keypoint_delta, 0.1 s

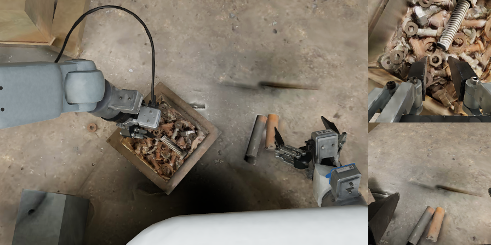R 241 958 219, -17 57 80, 98 -1 22, 101. L -72 1105 231, 43 90 -11, -23 -1 -97, 26. Camera 1189, 0 98 22, 100 0 0

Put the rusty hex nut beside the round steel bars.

L499503501501500505499500497
